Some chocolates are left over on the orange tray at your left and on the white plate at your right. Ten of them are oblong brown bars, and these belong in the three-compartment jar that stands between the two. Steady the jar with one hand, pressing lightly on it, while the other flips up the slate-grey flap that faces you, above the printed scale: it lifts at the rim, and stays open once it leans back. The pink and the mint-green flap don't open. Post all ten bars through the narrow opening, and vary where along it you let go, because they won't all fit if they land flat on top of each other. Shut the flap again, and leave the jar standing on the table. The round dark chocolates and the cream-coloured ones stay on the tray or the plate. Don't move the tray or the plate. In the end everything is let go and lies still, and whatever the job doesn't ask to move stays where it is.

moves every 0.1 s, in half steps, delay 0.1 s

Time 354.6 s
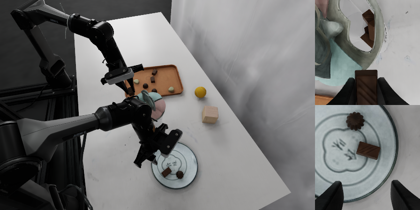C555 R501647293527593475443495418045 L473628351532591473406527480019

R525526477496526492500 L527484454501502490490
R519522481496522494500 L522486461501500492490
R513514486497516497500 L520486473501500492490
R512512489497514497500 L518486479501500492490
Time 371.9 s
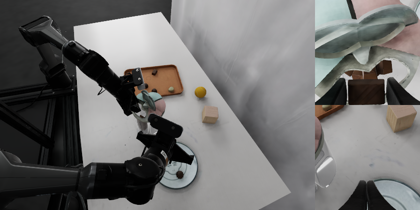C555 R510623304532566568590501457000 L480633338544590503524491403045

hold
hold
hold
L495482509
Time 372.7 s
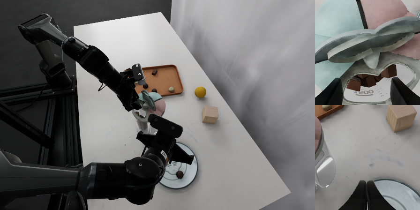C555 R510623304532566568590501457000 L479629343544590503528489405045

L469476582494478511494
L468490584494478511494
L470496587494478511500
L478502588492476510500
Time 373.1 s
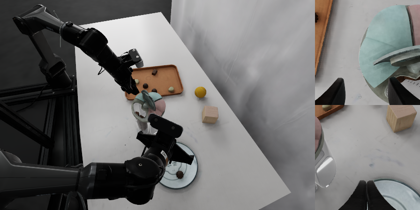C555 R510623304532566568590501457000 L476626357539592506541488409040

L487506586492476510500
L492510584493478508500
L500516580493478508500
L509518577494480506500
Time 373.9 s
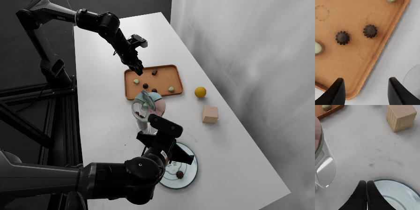C555 R510623304532566568590501457000 L478633386528595510566488426040

L536536568494480504500
L538532566494478504500
L541532565494478504500
L539534564494478504500
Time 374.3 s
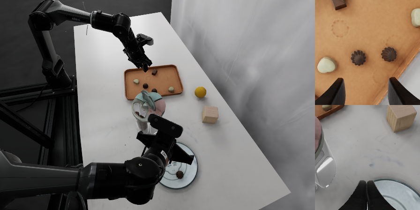C555 R510623304532566568590501457000 L483639398524596512575489435040

L536538566496478505500
L535540565496478505500
L535542565496476505500
L532540560496476505500
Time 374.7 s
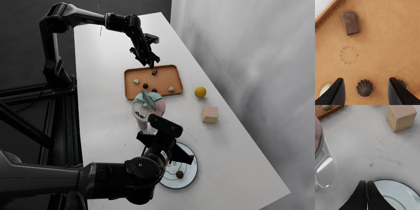C555 R510623304532566568590501457000 L489645409520597514582491444040

L526534552496478505500
L520528541496482505500
L513524530496486505500
L509522522498488506500
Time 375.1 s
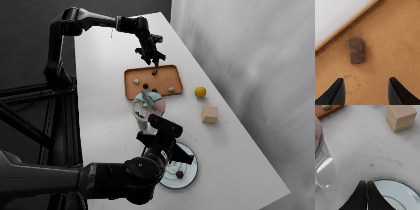C555 R510623304532566568590501457000 L494652418518597515588491454040

L505520515498490506500
L504516512499492504500
L503514510499492504500
L502512511499494504500
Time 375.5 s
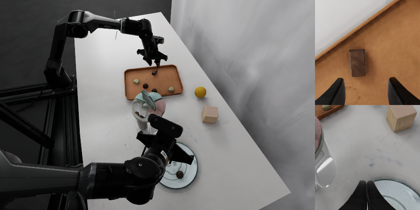C555 R510623304532566568590501457000 L495655421516598515591492458040

L502510511499494504500
L502510511499494504500
L501508509499494504500
L499504504
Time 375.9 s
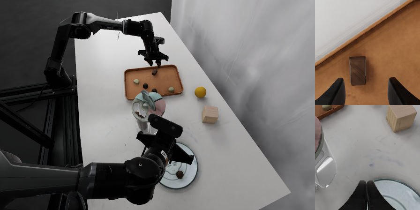C555 R510623304532566568590501457000 L497657423515598515592492461040

hold
L496498499
L496498499
L496498499
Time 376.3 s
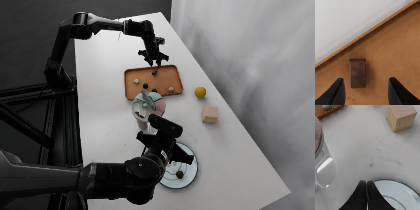C555 R510623304532566568590501457000 L497658423515598515592492462040

hold
hold
hold
hold
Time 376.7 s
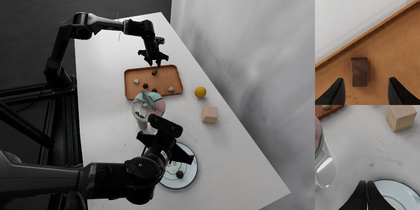C555 R510623304532566568590501457000 L496657423513598515592493462040

hold
L499512502499500504500
L497522501497502508500
L495548502498502512500
L493566502497504516500
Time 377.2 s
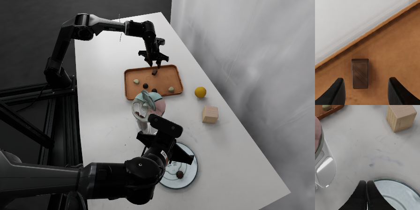C555 R510623304532566568590501457000 L496661423510598515593496462040

L495562502498504512500
L496550501498502506500
L500526500
L501512498
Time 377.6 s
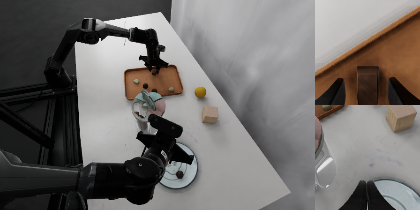C555 R510623304532566568590501457000 L494669423504599514592502462040

L503506499
L503506499
L503506499
L503506499
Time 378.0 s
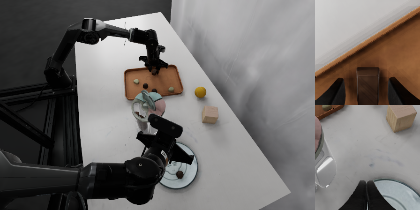C555 R510623304532566568590501457000 L495669423505599514592501462040

L500504500500502500471
L500504500500502500471
L500502500500502500484
L500502500500502500492
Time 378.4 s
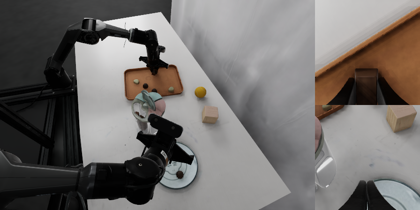C555 R510623304532566568590501457000 L495670423505599514592501462019

L500500500500500500492
L500500500500500500492
L499484497
L498466495498502499490
L492446480497516497490
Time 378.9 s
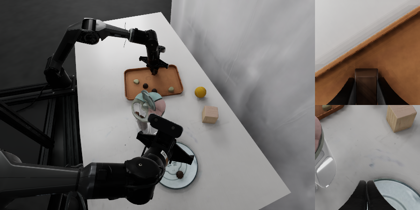C555 R510623304532566568590501457000 L495670423505599514592501461019

L488426468496530494490
L481416451494540494490
L477420437493546495490
L471428424492548497490
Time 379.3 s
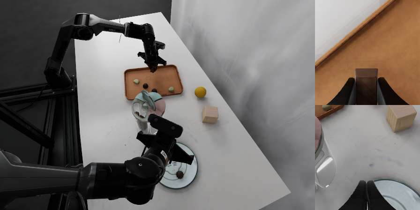C555 R510623304532566568590501457000 L493659419510599509584496446019

L468434417492550497490
L465440413494550498490
L466442416495550496490
L475456438497536497490
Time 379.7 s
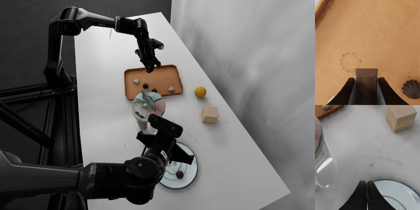C555 R510623304532566568590501457000 L488651406514599502566493425019

L475458438495534496490
L471458433496538494490
L475464445498530495490
L475460438498534493490
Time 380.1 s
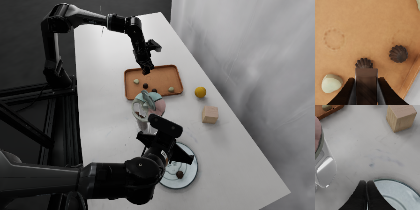C555 R510623304532566568590501457000 L484646397515599497550490414019

L475456432497538490490
L481464445497532490490
L481460438498534489490
L478458431496538486490
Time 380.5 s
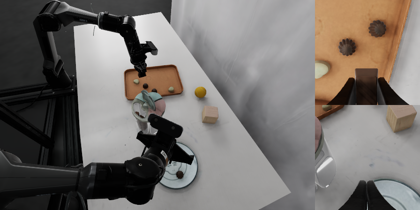C555 R510623304532566568590501457000 L480642390517598493535487407019

L482464443498530489490
L481460438498532487490
L479458431498536487490
L484464443498530489490
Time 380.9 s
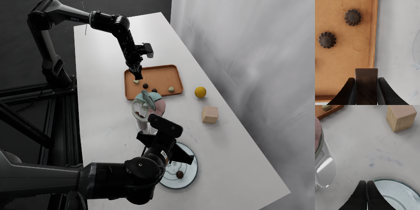C555 R510623304532566568590501457000 L477638382520597489519485403019

L482460436498534487490
L478458431499536485490
L482464443498530487490
L484462435497532484490
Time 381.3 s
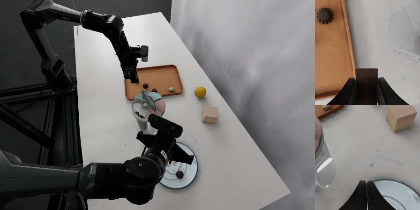C555 R510623304532566568590501457000 L473633371524596484498484401019

L485462429498536482490
L487468440499530485490
L490466433499532485490
L492464425500534483490
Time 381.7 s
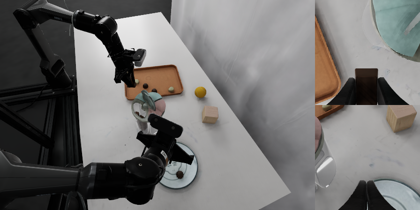C555 R510623304532566568590501457000 L472631363526594480482485403019

L494468439499528485490
L505466432498532480490
L512464422500534477490
L512468434498528480490
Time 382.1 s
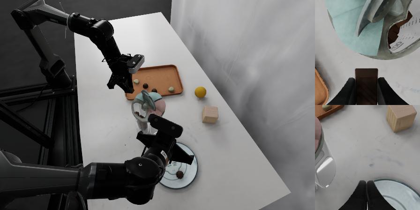C555 R510623304532566568590501457000 L471628353529592476463488408019

L521478433500530481490
L529488436502530482490
L529490440501528484490
L529494447500526483490
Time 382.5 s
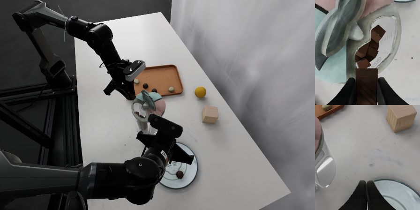C555 R510623304532566568590501457000 L474627343533590472448492415019

L528494457499522485490
L528492461498520487490
L523492464500516489490
L518490468499512491490
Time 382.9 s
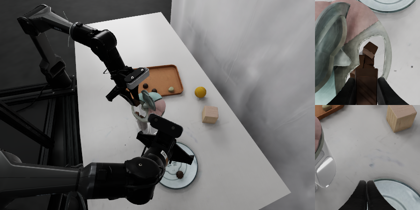C555 R510623304532566568590501457000 L478629339534589469439496421019

L516490472499510491490
L515490476499510491490
L517490476497510490490
L515490476497510490490
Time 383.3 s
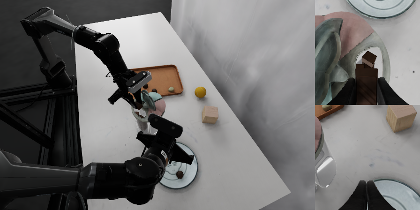C555 R510623304532566568590501457000 L481630337535588468435498424019

L515490476497510490490
L511488481498508493490
L506486483498504495490
L503484484
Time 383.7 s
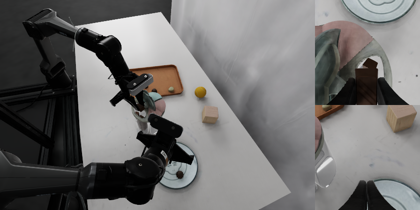C555 R510623304532566568590501457000 L482631335536587467432500427019

L503484486
L502486488
L500486487
L500490489
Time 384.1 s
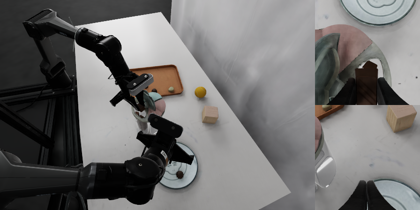C555 R510623304532566568590501457000 L483630335536587466432500427019

L500492494
L501496498
hold
hold
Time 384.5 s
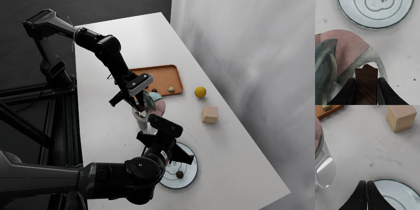C555 R510623304532566568590501457000 L483629334537586465431500427019

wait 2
L498510499
L499520497
L499530497500502500490
L497538497
L496532499
L498522499
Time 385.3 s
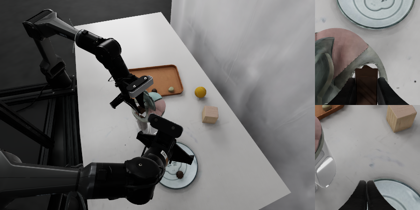C555 R510623304532566568590501457000 L483632333537586465432500427019

L498512499
L498508499
L497508501502502501514
L497508501502502501512
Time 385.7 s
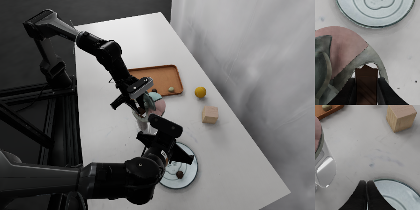C555 R510623304532566568590501457000 L483633333537586465432500427022

L497508501502502501508
L498506499
L498504499
hold
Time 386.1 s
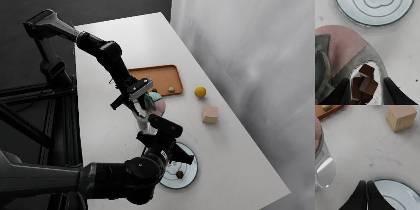C555 R510623304532566568590501457000 L482634333537586465431500428030

L492486504
L485470507
L462460523500496500500
L442454539501492498500
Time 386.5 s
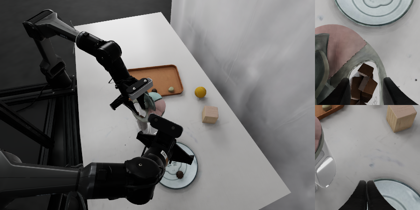C555 R510623304532566568590501457000 L481632334537586465431500428030

L435456547501490498500
L439464555499488497500
L440470562499488497500
L443474567498488495500
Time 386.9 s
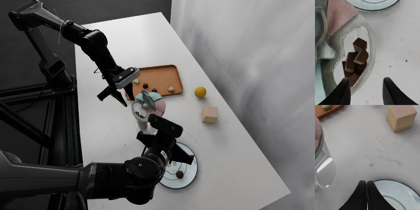C555 R510623304532566568590501457000 L469627341538586466434500425030

L449478573498486495500
L454480577498486495500
L454482577498486495500
L457484580498488495500
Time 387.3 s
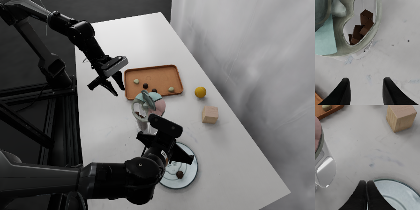C555 R510623304532566568590501457000 L460625352541586469439500421030

L465486577498490495500
L471488570498490495500
L478488558498492495500
L484490547497494497500
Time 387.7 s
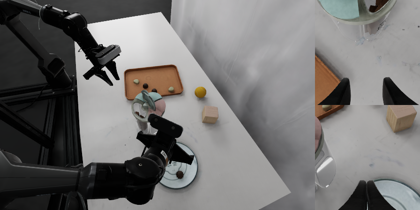C555 R510623304532566568590501457000 L455624364544585470443500418030

L488490540497496497500
L488492534
L488494528498496499500
L488494523
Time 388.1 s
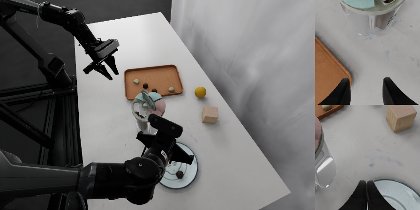C555 R510623304532566568590501457000 L454623369547583470445500416030

L488496521
L486496521
L486496521499498502500
L488496517
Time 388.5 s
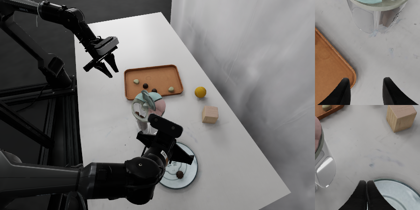C555 R510623304532566568590501457000 L453623372547583470446500416030

L490496511
L491496507
L490496505
L490496503
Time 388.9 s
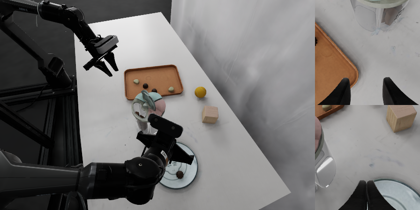C555 R510623304532566568590501457000 L453623373547583470446500416030

L490496503
L492496504
L493496502
L496498501
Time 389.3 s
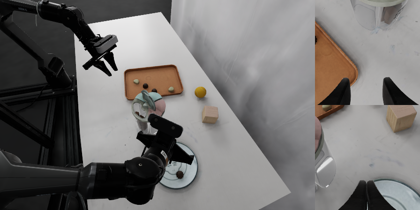C555 R510623304532566568590501457000 L452623374547583470446500416030

hold
hold
hold
R502502526497494501500
R506502551497488501500
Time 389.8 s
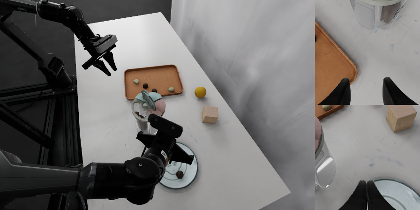C555 R511623304532566568590500457000 L452623374547583470446500416030

R505504576495482502500
R506506587495480502500
R505508589496480501500
R503508565496484501500
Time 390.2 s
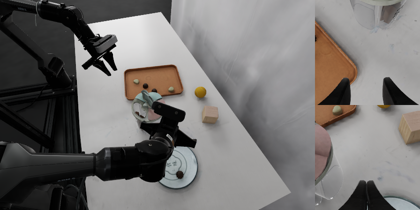C555 R512623318523568570595501468000 L452623374547583470446500416030

R497508564496484501500
R492508571497482501500
R488508583497480501500
R487508568497482501500
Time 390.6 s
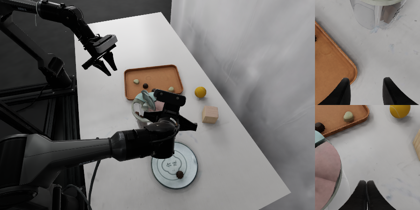C555 R512624327518568571597501475000 L452623374547583470446500416030

R472510562497486501500
R459510562497488501500
R461510556498490499500
R456508540
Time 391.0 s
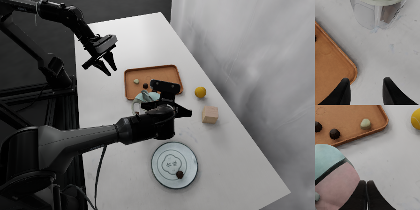C555 R506626340509569572599502486000 L452623374547583470446500416030

R455506525
R456504499
R455496484
R454494475
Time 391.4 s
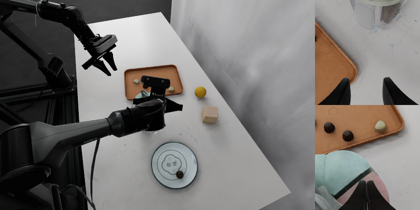C555 R499626341509570571599502486000 L452623374547583470446500416030

R449494471
R448498467
R449500465
R453500447
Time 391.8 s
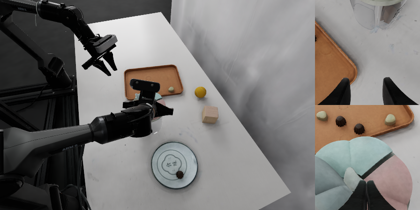C555 R491626337508570571599503487000 L452623374547583470446500416030

R458500432
R474500447
R487492440501514498500
R495488430497522501500
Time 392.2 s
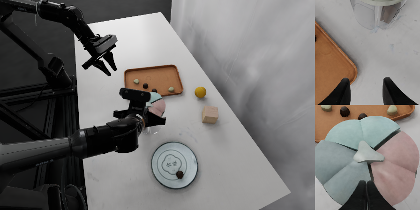C555 R487626328512569571599500483000 L452623374547583470446500416030

R497486429497526501500
R506486428497526501540
R509488431497524501540
R511490438499522502539
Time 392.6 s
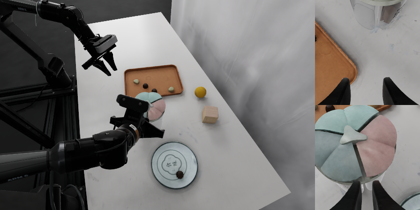C555 R489622316523569569595500469030 L452623374547583470446500416030

R508492448499518502519
R504496459499514502506
R503498467499512502500
R502500471499510502500
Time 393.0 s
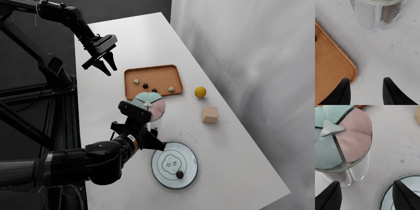C555 R492620309530568567591500460048 L452623374547583470446500416030

R500500477499508502500
R499500478497506501500
R498502480497506501500
R498500480499506502500
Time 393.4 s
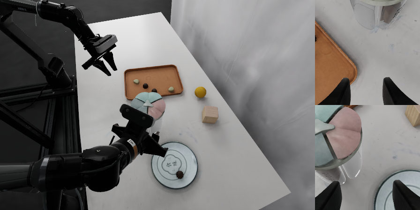C555 R493619306532568565590500456048 L452623374547583470446500416030

R498500482499506502500
R496500488
R494502494
R493502495
